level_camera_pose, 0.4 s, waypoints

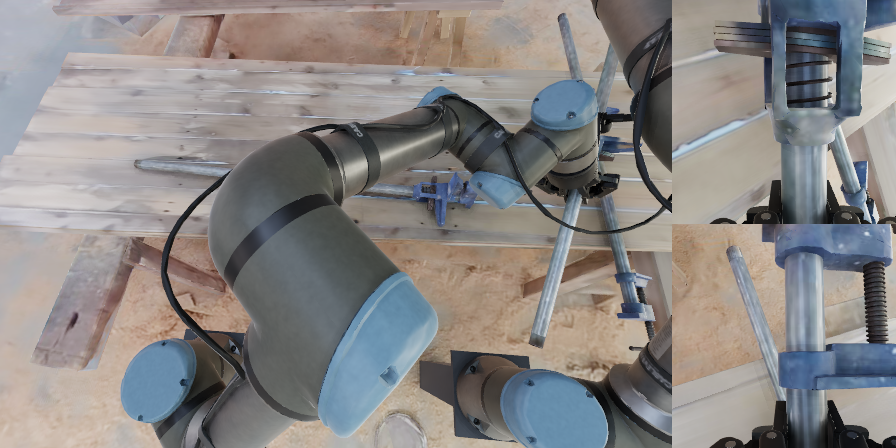R 639 548 709, 30 90 32, 90 -16 -40, 26. L 476 623 295, 58 81 -7, 73 -55 -39, 26. Camera 758, -4 93 36, 100 4 0
R660637427530590532590484460026 L619656324558581493573445461026

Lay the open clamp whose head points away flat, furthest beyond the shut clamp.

R666634427531591528586485451000 L614650329556582487569445453000
